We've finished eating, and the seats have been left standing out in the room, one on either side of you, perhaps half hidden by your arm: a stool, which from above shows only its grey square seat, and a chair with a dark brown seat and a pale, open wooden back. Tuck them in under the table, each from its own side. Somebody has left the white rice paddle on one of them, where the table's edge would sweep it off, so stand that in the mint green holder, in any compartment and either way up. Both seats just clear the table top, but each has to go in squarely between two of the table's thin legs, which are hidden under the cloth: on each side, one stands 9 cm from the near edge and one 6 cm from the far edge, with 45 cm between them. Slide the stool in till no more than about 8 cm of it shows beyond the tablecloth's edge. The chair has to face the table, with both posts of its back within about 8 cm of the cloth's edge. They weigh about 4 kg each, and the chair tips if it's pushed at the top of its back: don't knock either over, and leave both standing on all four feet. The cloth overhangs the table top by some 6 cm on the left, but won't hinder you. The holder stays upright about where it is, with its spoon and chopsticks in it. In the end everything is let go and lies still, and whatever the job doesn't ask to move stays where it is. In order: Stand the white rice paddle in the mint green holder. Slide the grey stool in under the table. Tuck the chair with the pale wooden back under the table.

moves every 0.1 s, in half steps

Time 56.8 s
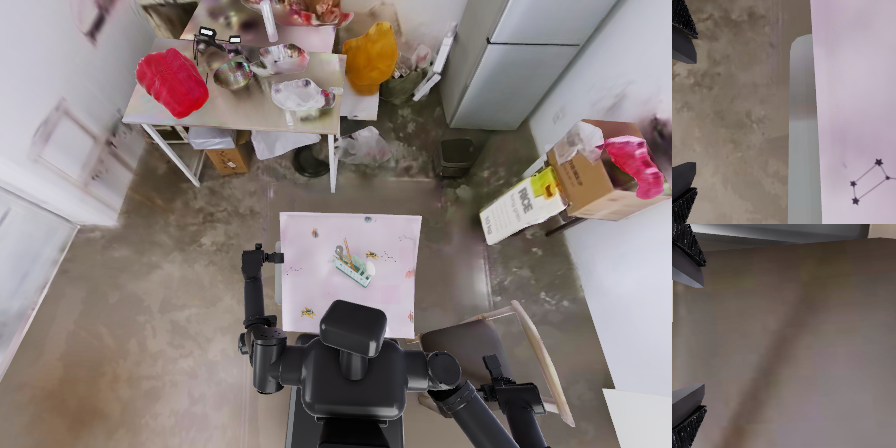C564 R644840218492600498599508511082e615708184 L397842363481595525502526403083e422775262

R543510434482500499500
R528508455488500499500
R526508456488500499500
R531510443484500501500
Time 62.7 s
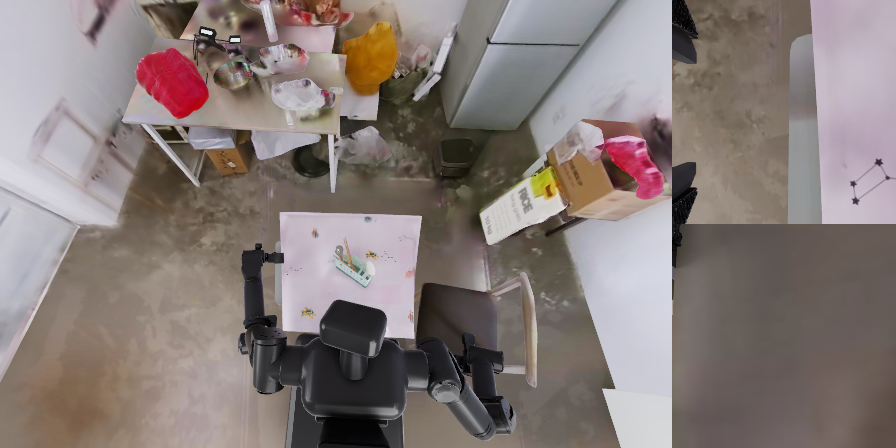C564 R631883240483598491594513470083e612758208 L397842363481595525502526403083e422775262

R481496608514514497500
R481494608514514497500
R481494606512516499500
R481494606510516499500
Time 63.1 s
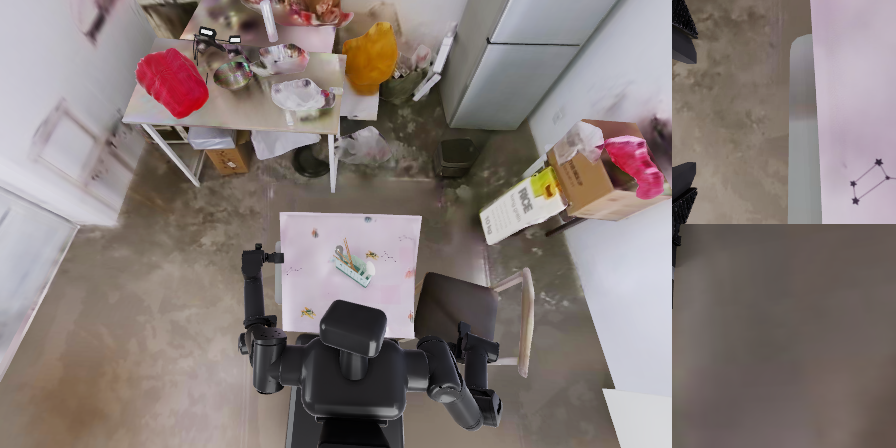C564 R625883254484599495591513460083e607765214 L397842363481595525502526403083e422775262

R483494604508516499500
R485494604508516497500
R494494575510510497500
R494494569510510499500
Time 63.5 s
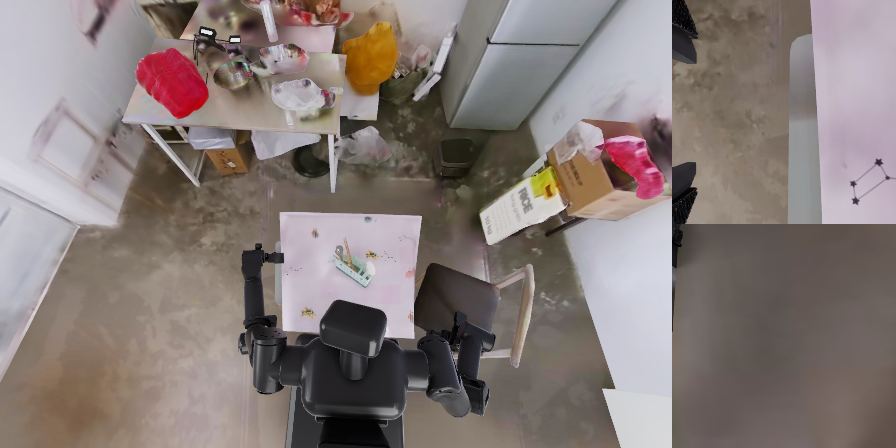C564 R621883266484599498587513453083e603771221 L397842363481595525502526403083e422775262

R493496563506512500500
R490496571508512499500
R499494556508508497500
R502494544506506498500e509498513
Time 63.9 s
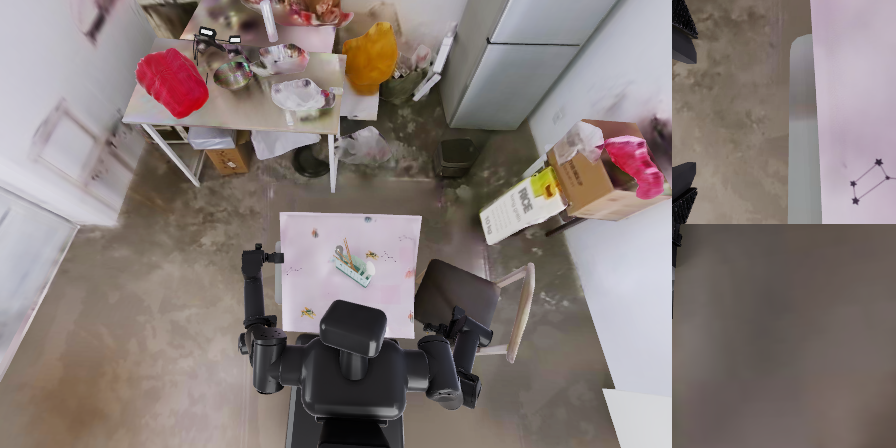C564 R619883274484599499584513447082e599775226 L397842363481595525502526403083e422775262

R501494540506506500500e513498513
R506496544506506498500
R505496540506506498500
R503494542506506498500
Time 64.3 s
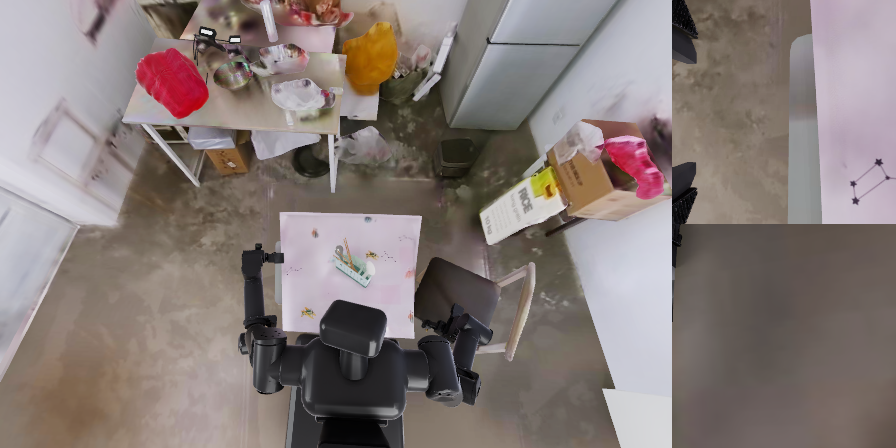C564 R617883277484599499582513445082e599775228 L397842363481595525502526403083e422775262

R505494538506506498500
R503494538506506500500e513494507
R505494536506506498500e516492505
R512498527506502496500
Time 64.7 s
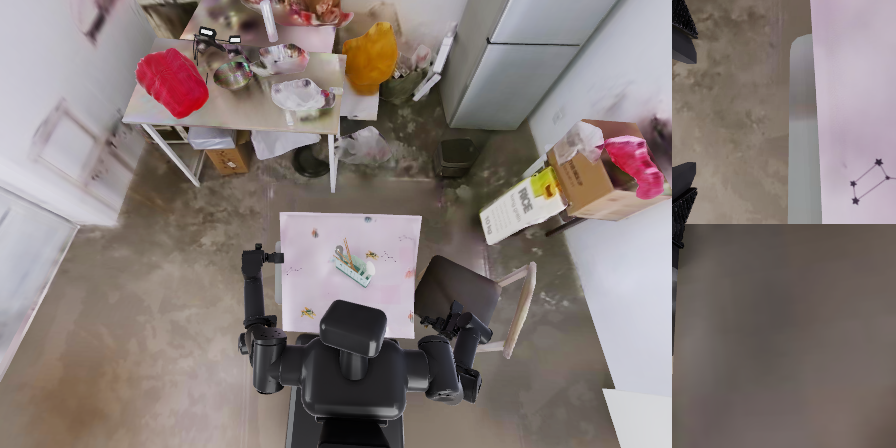C564 R616883281483599500581514443082e600775230 L397842363481595525502526403083e422775262

R511498517
R511498515
R511498515
R511496515
R511496515
R511496515
R511496515
R502474496
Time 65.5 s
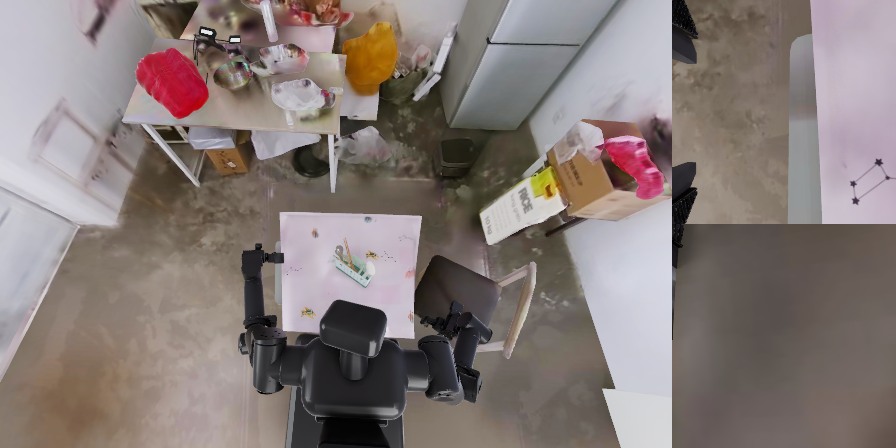C564 R616882281484599501581514443082e601774229 L397842363481595525502526403083e422775262

R494452476
R508424471502492500500
R524406476500482500500e549460456
R548418496499474492469e581446479
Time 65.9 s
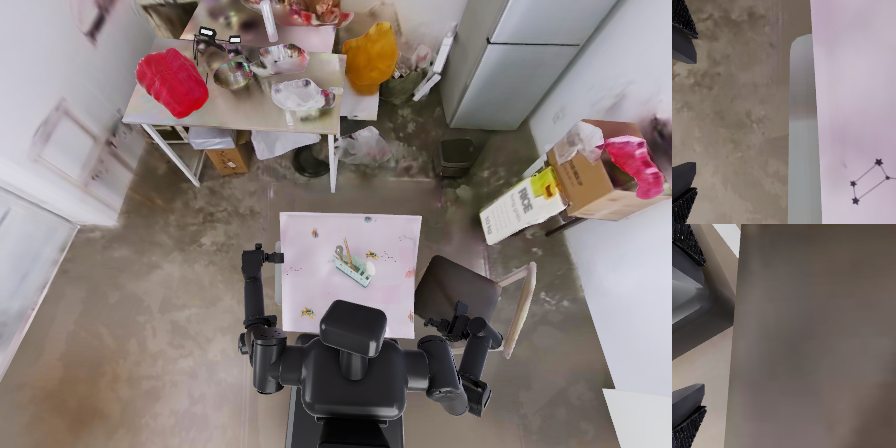C564 R616868278482598502584516448082e602771221 L397842363481595525502526403083e422775262

R557446491493470487469
R548470504489466489472
R555484511489466487484e580444540
R556490517491466487495e578438546
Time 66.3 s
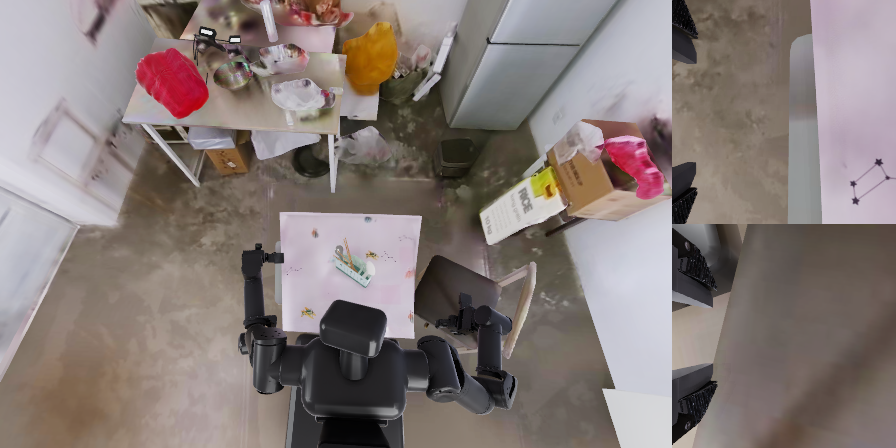C564 R630860280494600493596504471052e620759227 L397842363481595525502526403083e422775262

R557492511489464487500
R555492513489464487500
R556492517489466487500
R556492517489466487500e541444559
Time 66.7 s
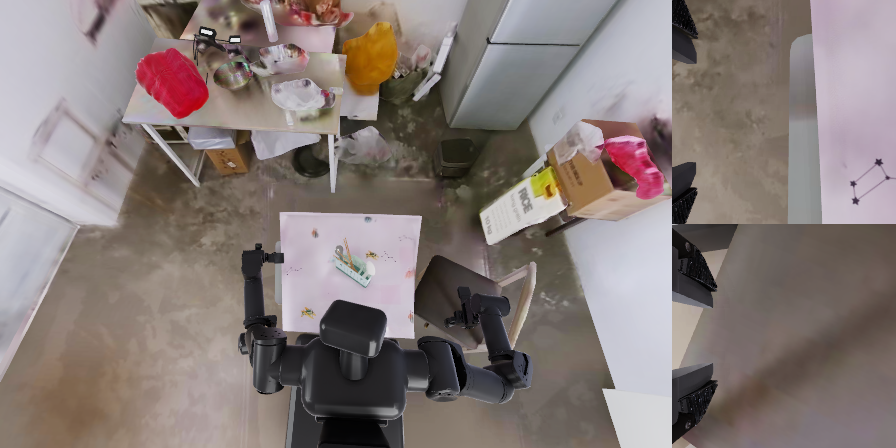C564 R641858282505599486600494493051e629750236 L397842363481595525502526403083e422775262

R558490517491466487500e535446557
R561490515489464485500
R553492516489466487500
R552490520491466489500
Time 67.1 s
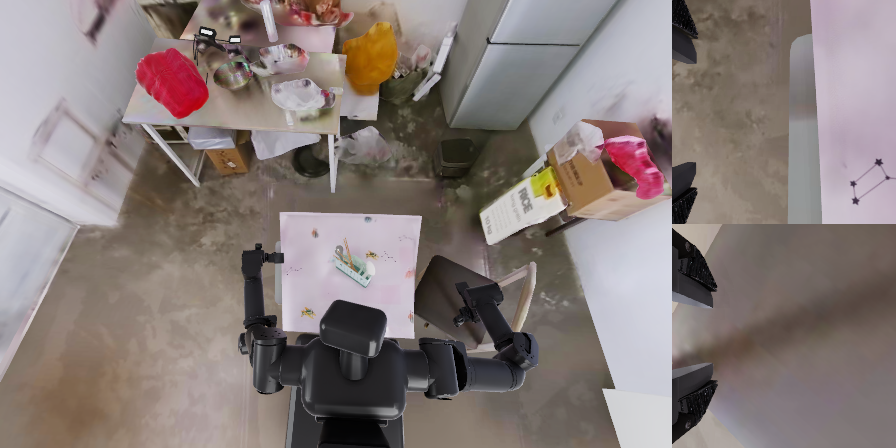C564 R653856286519596481597484519051e634742247 L397842363481595525502526403083e422775262

R556490519491466487500
R554492520489466487500
R550494520489466489500
R554492520491466489500
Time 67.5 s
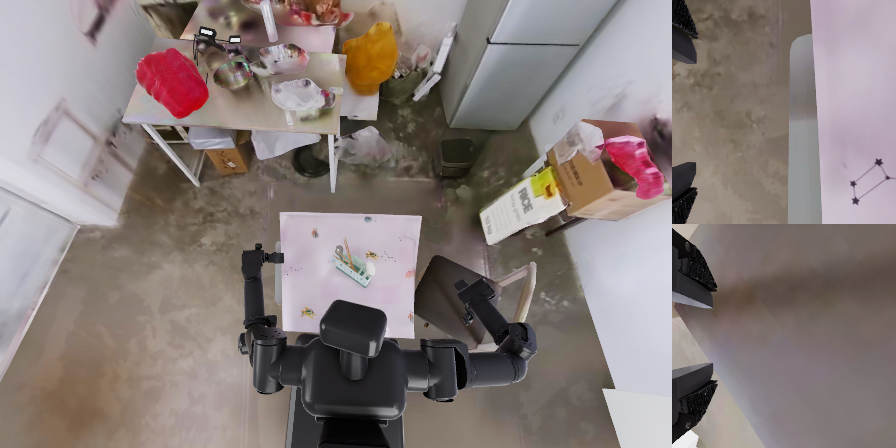C564 R667853291535592482586477546051e635739252 L397842363481595525502526403083e422775262

R558494517491466487500
R557496515489466487500
R555500513489466489500
R557502513489466487500
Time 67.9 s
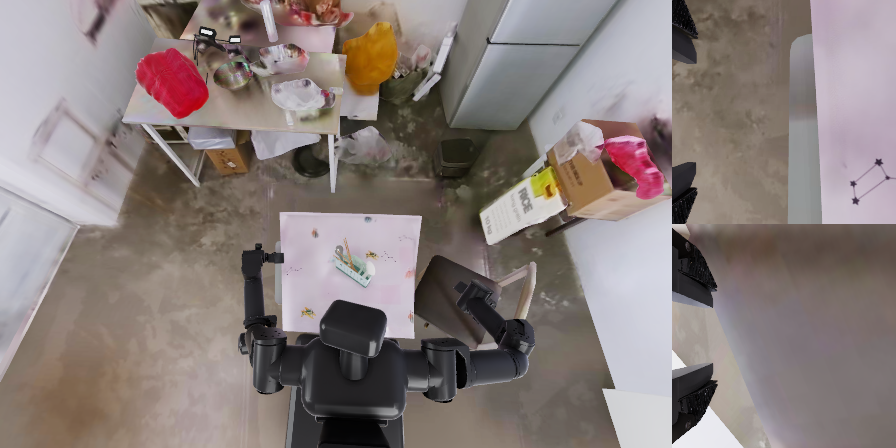C564 R680852295548587486568473568051e635738254 L397842363481595525502526403083e422775262

R559504511489468487500
R531506505494482495500
R528508502496484494500
R535510509495478492500
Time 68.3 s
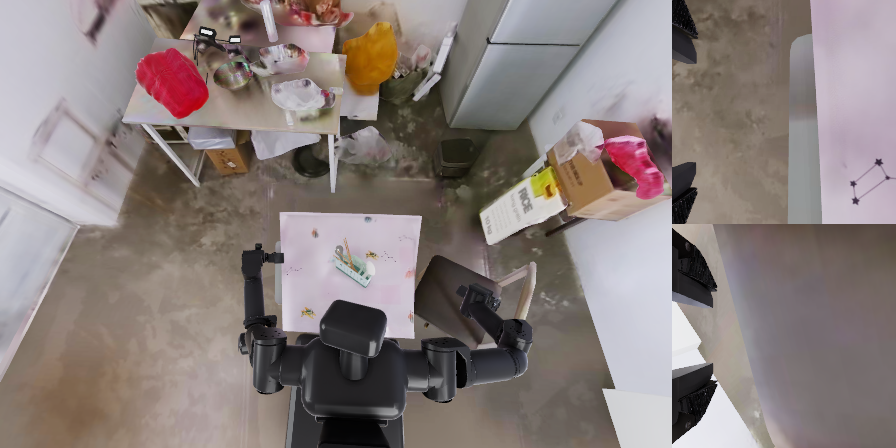C564 R687853297554583490556473578051e635738255 L397842363481595525502526403083e422775262

R534512503493480493500
R518510501496490496500
R512510497498492496500
R514512499498488496500
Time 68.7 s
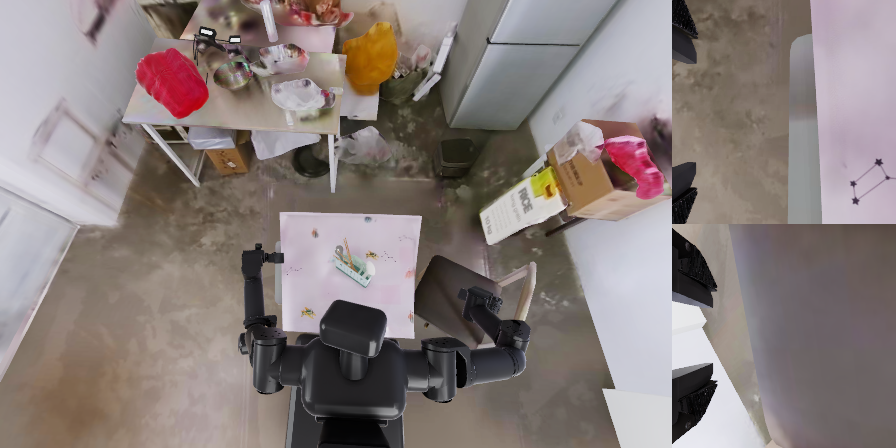C564 R693854298559580494545473585051e634740255 L397842363481595525502526403083e422775262

R512516495496490498500
R511514493496492498500
R510512495496492496500
R510510495498492496500
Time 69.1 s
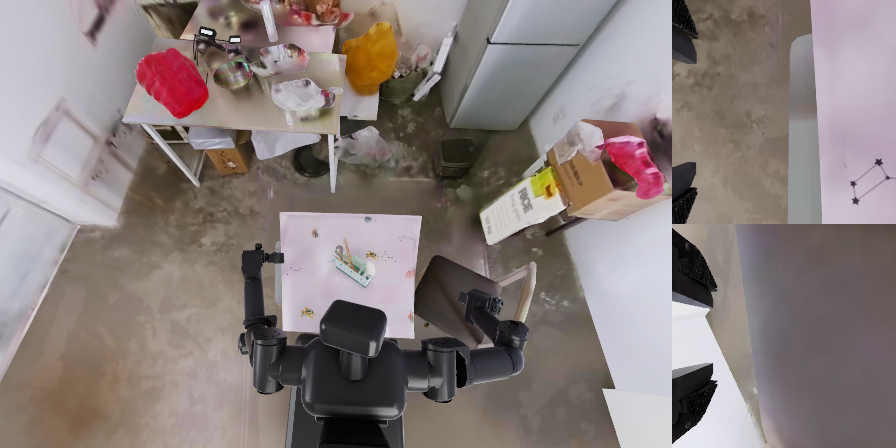C564 R696856298562579496539474588051e634741255 L397842363481595525502526403083e422775262

R510512497498492498500
R508508495498494498500
R502506496
R498506498
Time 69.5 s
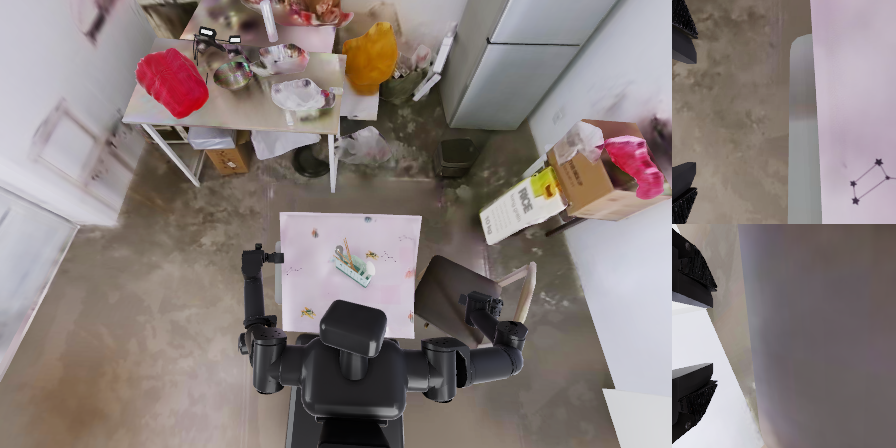C564 R697857297563578497536474590051e633742255 L397842363481595525502526403083e422775262

R498504498
hold
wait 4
R512528495502498504500
R523554490505496508500
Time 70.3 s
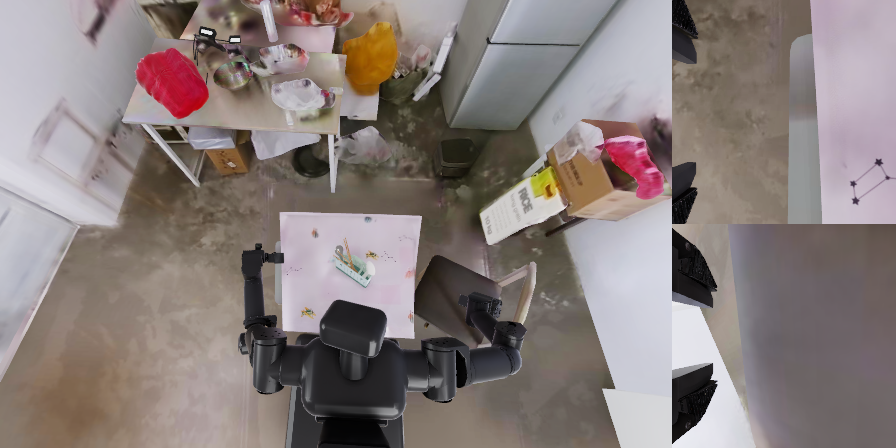C564 R697860298561579499535474590051e633743255 L397842363481595525502526403083e422775262

R533562481507498507500
R539560481506498505500
R529550486504500506500
R521536488504500504500
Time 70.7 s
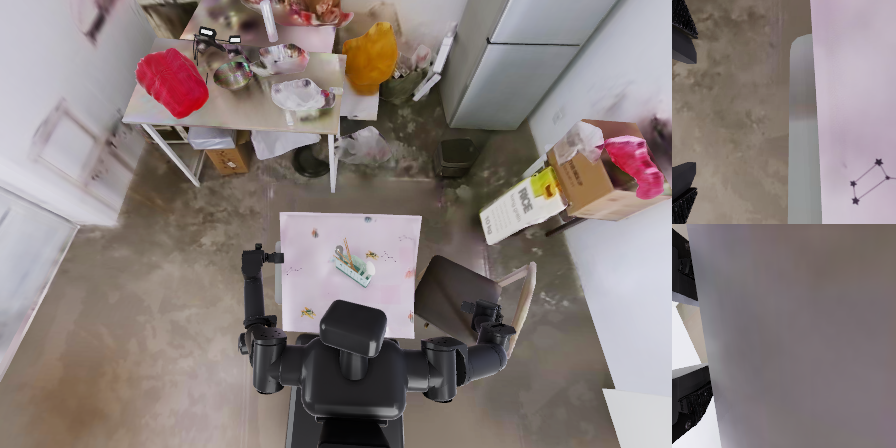C564 R702874295556583504534472590051e625753257 L397842363481595525502526403083e422775262

R502516506
R487504513
R476500522
R470502529
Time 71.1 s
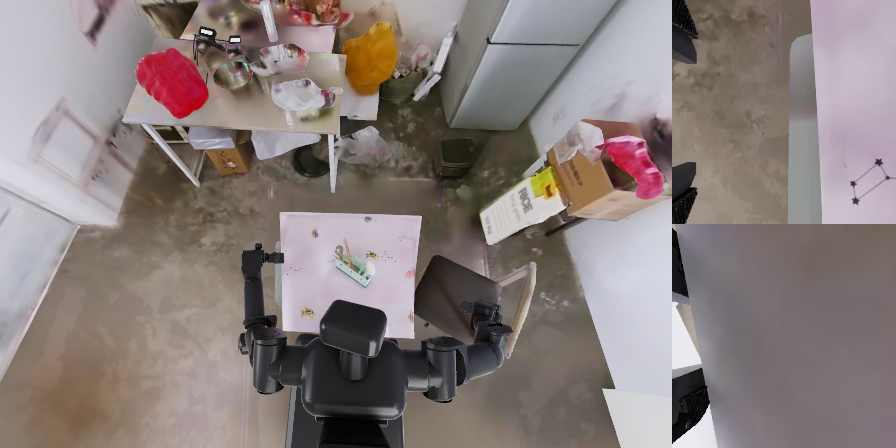C564 R702875295557582504534471589051e624755258 L397842363481595525502526403083e422775262

R463506533
R457510538502496506500
R446516545503494508500
R436520551503494510500
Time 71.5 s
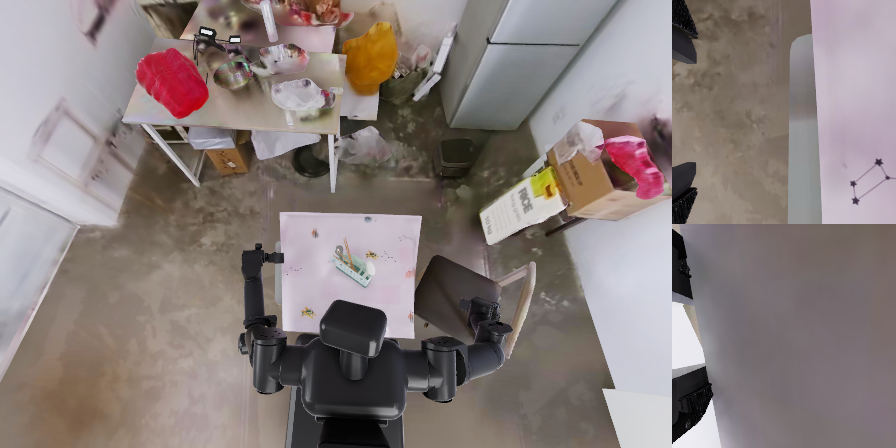C564 R701873297559581503534472590051e624754259 L397842363481595525502526403083e422775262

R423524563503492512500
R415528567503492514500
R404530574505490514500
R392532579505488516500
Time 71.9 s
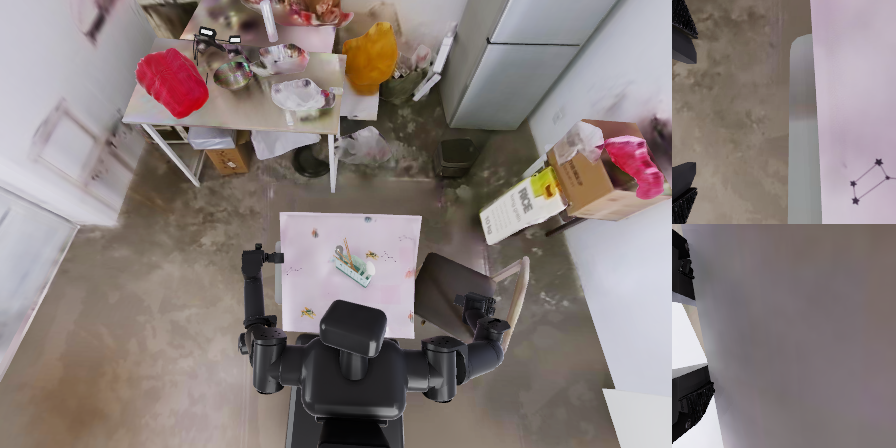C564 R695872304559580504533472590051e624754261 L397842363481595525502526403083e422775262

R382534582503488518500
R376536583503488518500
R395536565503488518500
R397534559501488518500
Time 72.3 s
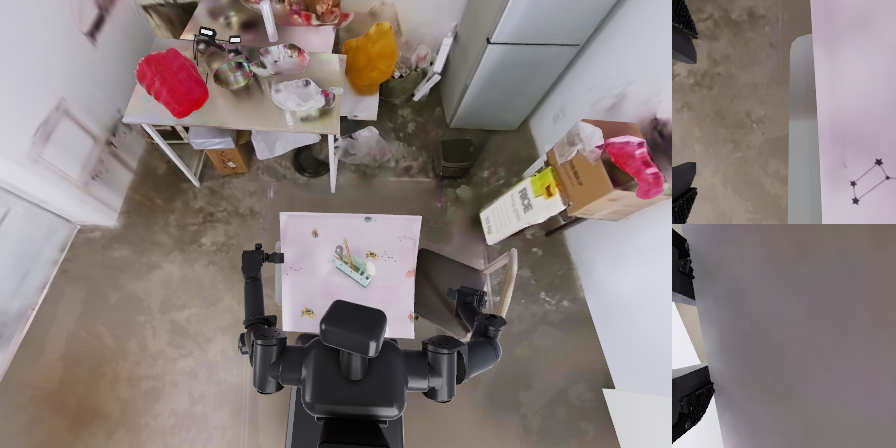C564 R687873312557582506530472591051e623755263 L397842363481595525502526403083e422775262

R396532555501490518500
R395532559501490516500
R406532550501490516500
R409532544503490516500
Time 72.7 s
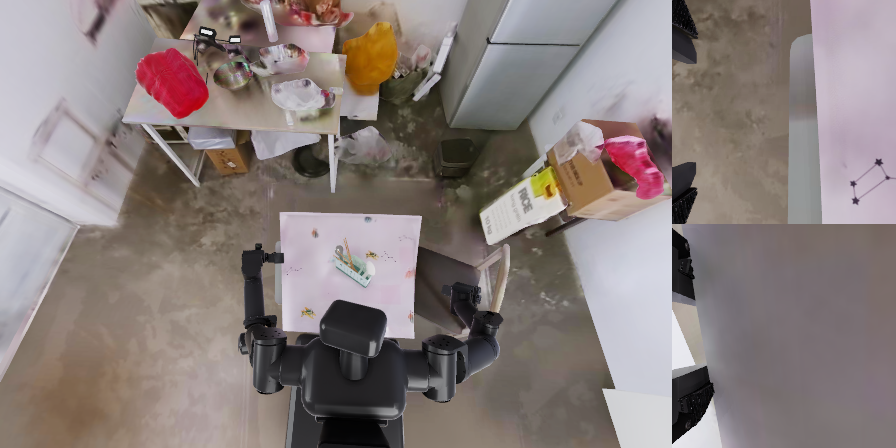C564 R681873317556582506529473592051e622755265 L397842363481595525502526403083e422775262

R413532539501490516500
R413532537501490516500
R413530537501492516500
R415530537501492516500
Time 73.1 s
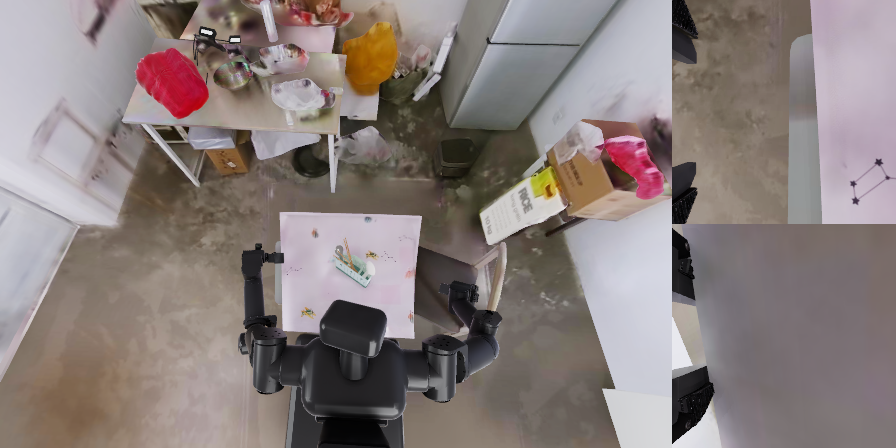C564 R679873319555583507528474592051e621755266 L397842363481595525502526403083e422775262

R415530537501492516500
R417530535501490514500
R417530535501490514500
R422530531501492514500
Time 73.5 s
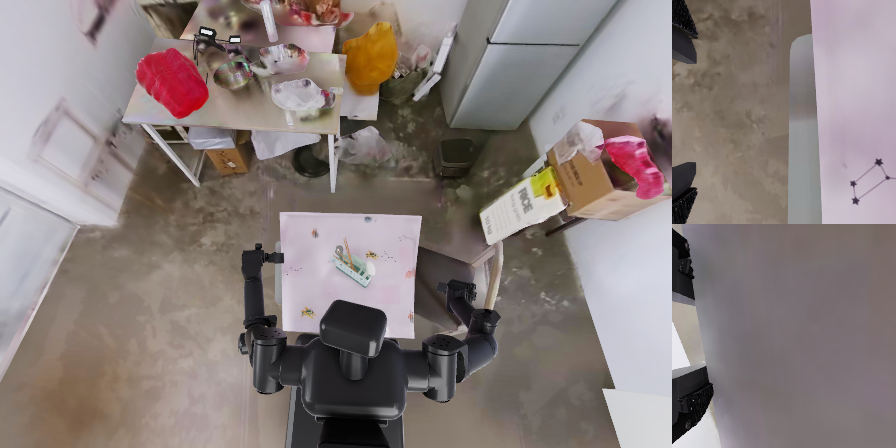C564 R676873321555583507527474593051e621755267 L397842363481595525502526403083e422775262

R426530526501492514500
R430530524501492514500
R432528522501494514500
R434528522501494514500
R434528522501494514500
R434528522501494514500
R434528522501494514500
R434528522501494514500
R418528531501492514500
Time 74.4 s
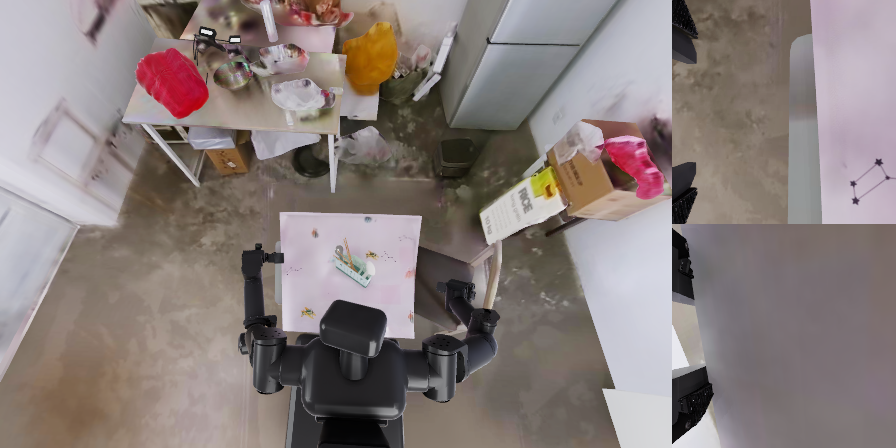C564 R675873322555583508527474593051e620756267 L397842363481595525502526403083e422775262

R405530542499490516500
R388530553499488518500
R379532560501486518500
R500500500500500500500
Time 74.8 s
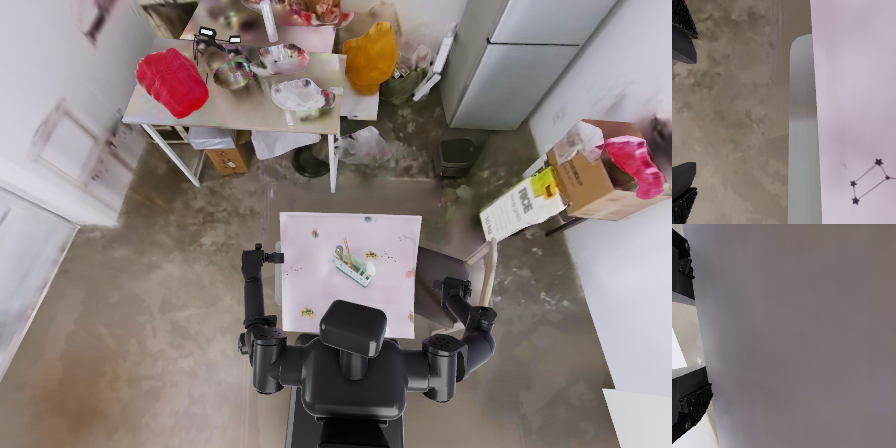C564 R671873325554584508526475593051e619756269 L397842363481595525502526403083e422775262

R500500500500500500500
R505502494
hold
hold
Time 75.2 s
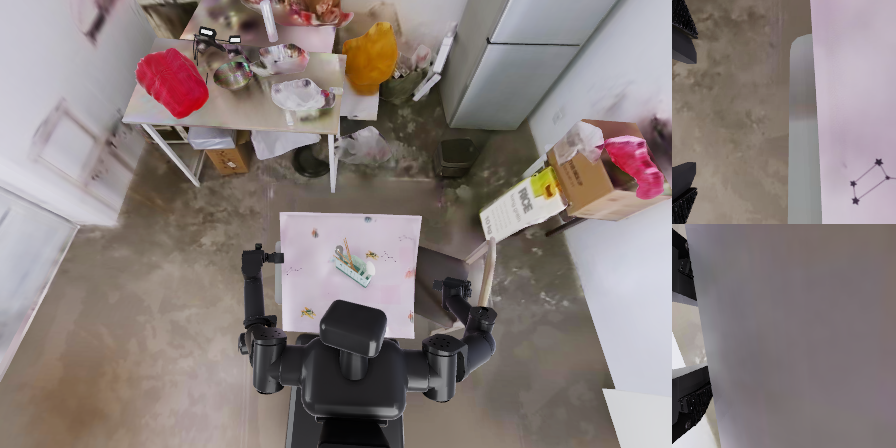C564 R671874325554584508525475593051e619756269 L397842363481595525502526403083e422775262

hold
hold
R508514495500500506500
R513528493499500510500
R506524496499500508500
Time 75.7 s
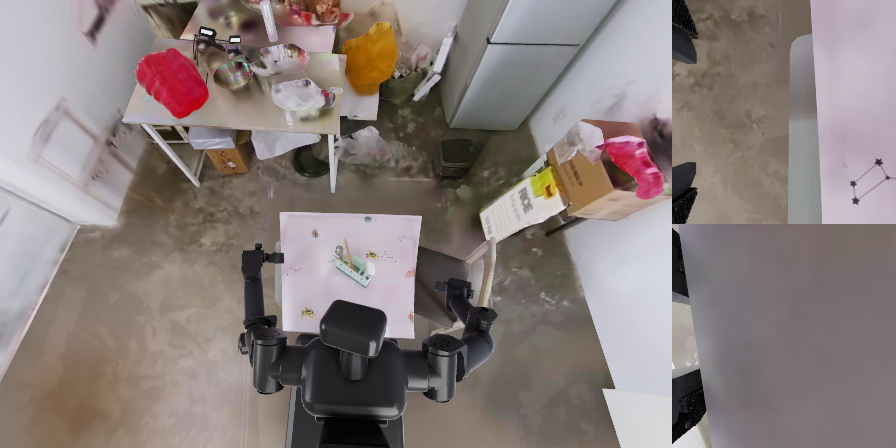C564 R673877323550586508526477594051e618757269 L397842363481595525502526403083e422775262

R496514502
R483506511
R473502516
R466502523500498504500
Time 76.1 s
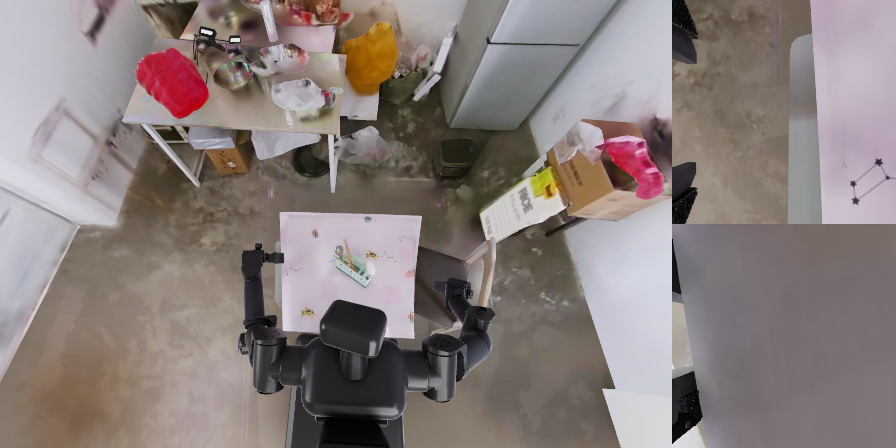C564 R672878323551586506527477593051e617758270 L397842363481595525502526403083e422775262

R458504528500496506500
R452504532502494506500
R445508535503492508500
R437510537503492508500
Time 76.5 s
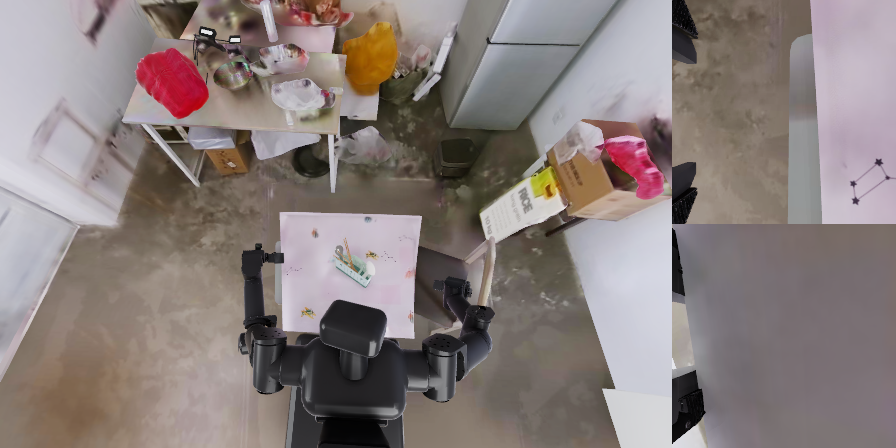C564 R671877325551586506527477594051e617757270 L397842363481595525502526403083e422775262

R431510540503492508500
R425512540503490510500
R421514543503490512500
R415516545501490512500
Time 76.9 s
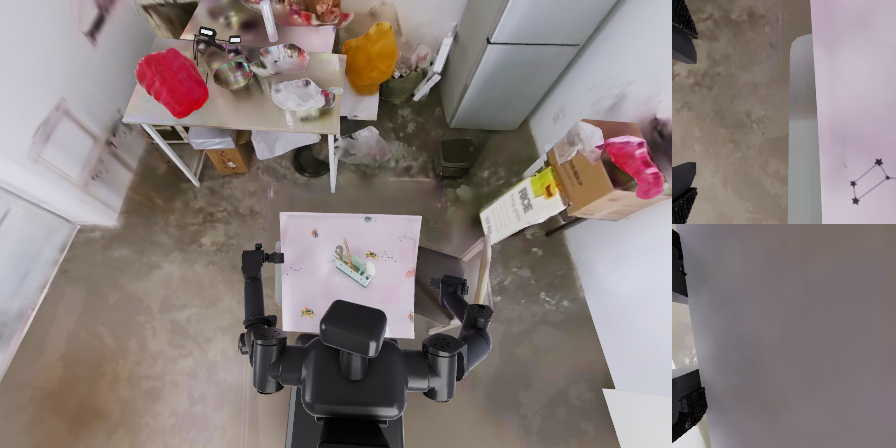C564 R667876328551586508525477594051e617757271 L397842363481595525502526403083e422775262

R413516543501490512500
R406516548503488514500
R400516548501488516500
R392516551501488516500
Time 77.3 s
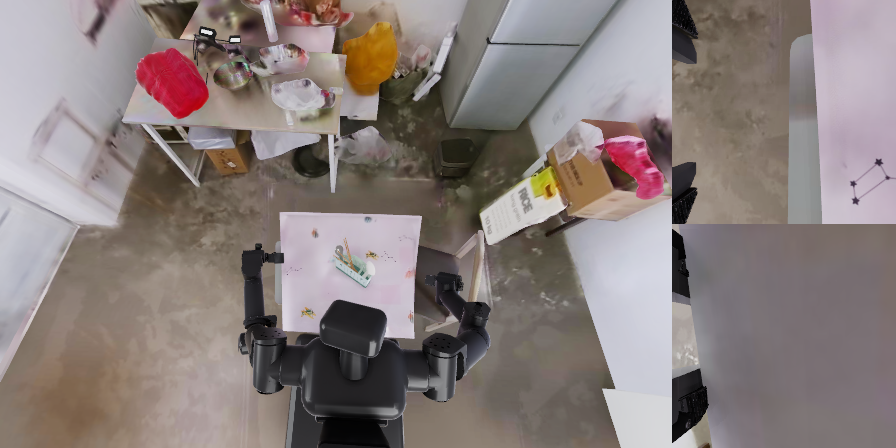C564 R660875333549587509523477595051e615757273 L397842363481595525502526403083e422775262

R386514554501486516500
R382514554501486516500
R382514554501486516500
R384516550501486514500
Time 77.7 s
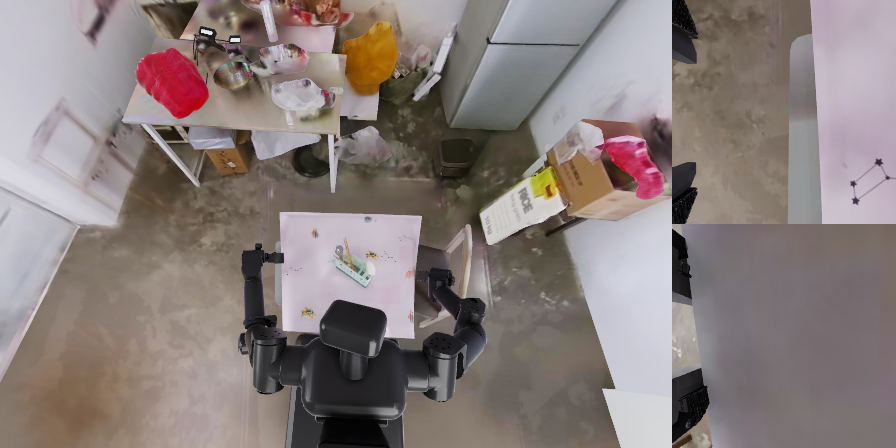C564 R648875340545588511520478595051e613758276 L397842363481595525502526403083e422775262

R384516548499486514500
R381514546499486514500
R381514544499484512500
R389514537499486510500
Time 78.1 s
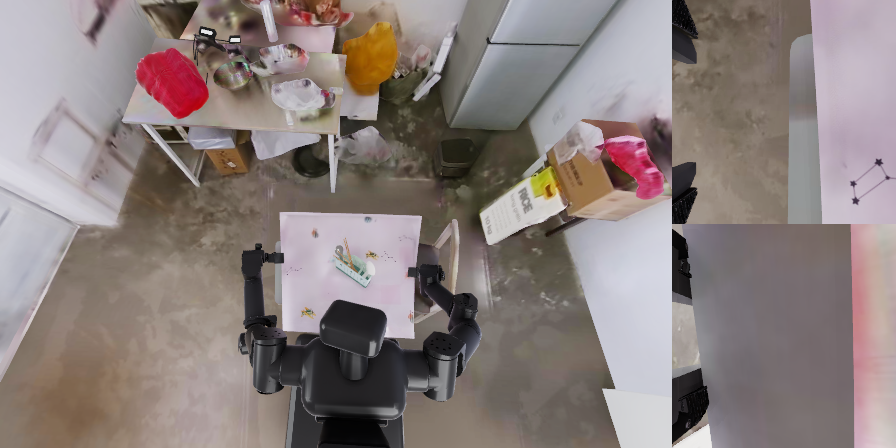C564 R636875347543589513515478596051e609759279 L397842363481595525502526403083e422775262

R398514531499488510500
R410512526497490508500
R429512516497492508500
R435512515499492508500e482512501
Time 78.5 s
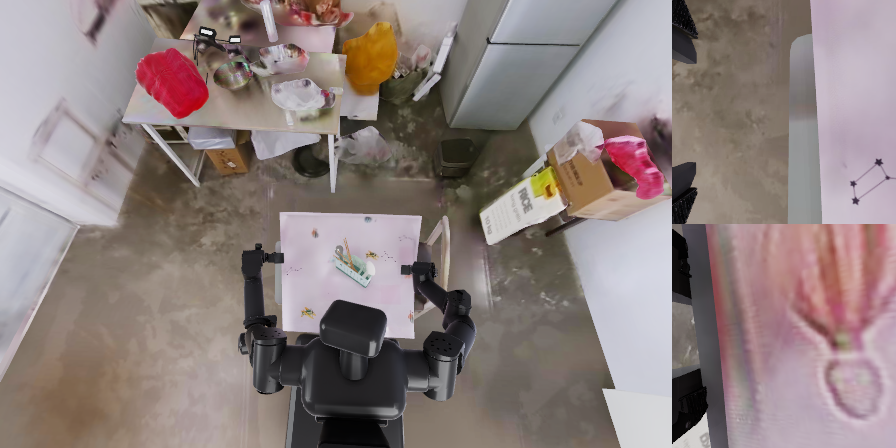C564 R629876350542590514513479597051e605760282 L397842363481595525502526403083e422775262

R437510513499492508500e484512499
R435512513499492510500
R433512516499490510500
R433512514499490508500
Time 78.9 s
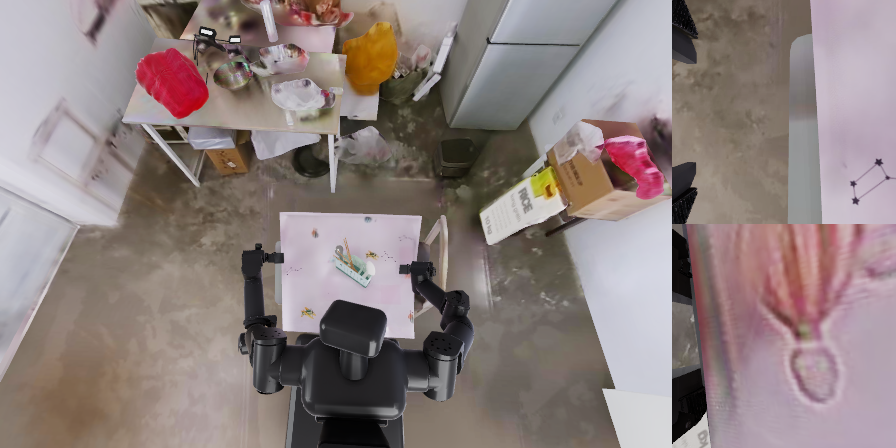C564 R627875351542590514512480597051e603761282 L397842363481595525502526403083e422775262

R431512514499490508500
R431512514499492510500
R435512513499492510500
R441512509499492508500
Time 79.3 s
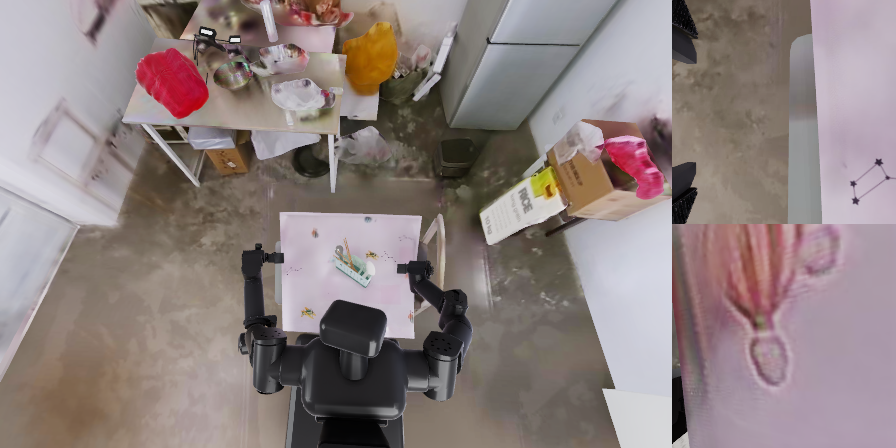C564 R624876353542590514511480597051e602762283 L397842363481595525502526403083e422775262

R446512506499492508500
R448512506499494508500
R448512506499494508500
R448512506499494508500
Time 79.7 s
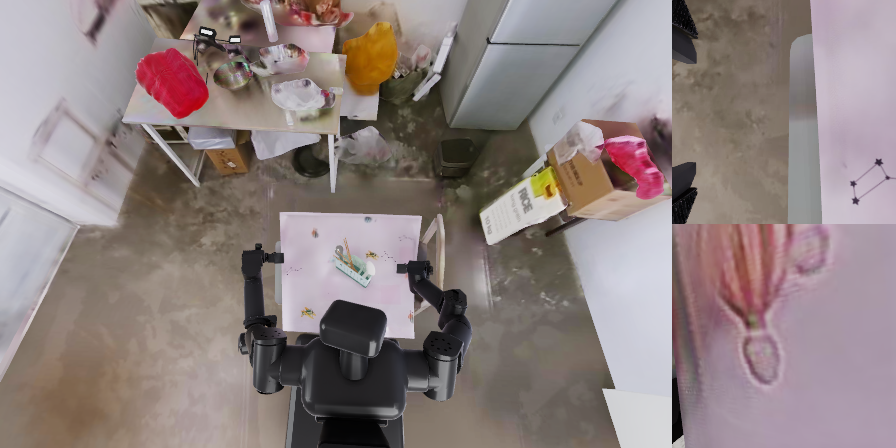C564 R624876353542590514511480597051e602762283 L397842363481595525502526403083e422775262

R448512506499494508500
R448512506499494508500
R448510506499492508500
R448510506499492510500
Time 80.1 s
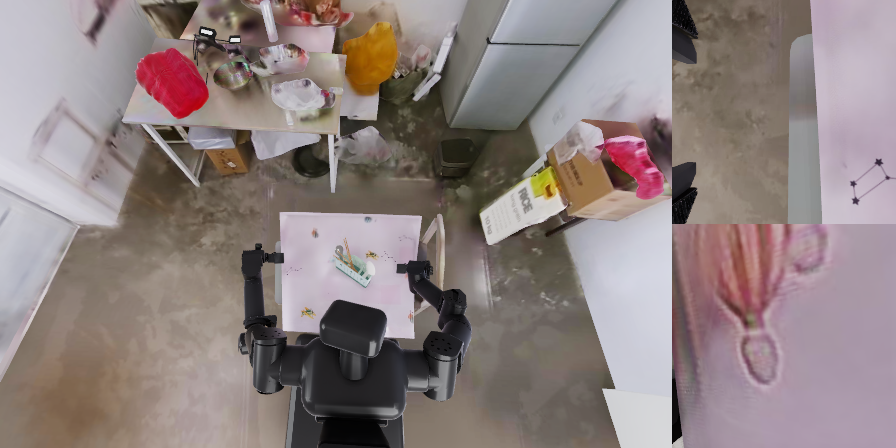C564 R624876353542590514510480597051e602762283 L397842363481595525502526403083e422775262

R448510506499494510500
R452512504499494508500
R452512504499494508500
R452510504499494508500
R472496500498496502500
R492482497496498494500
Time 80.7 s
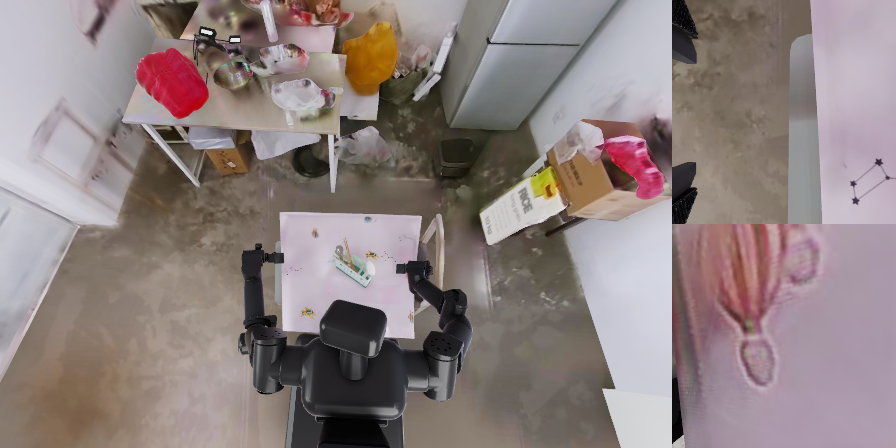C564 R623875352542590514510480597051e602762283 L397842363481595525502526403083e422775262

R496458498497498490500
R500438504499498488500
R493424509499498488500
R483418511499498490500
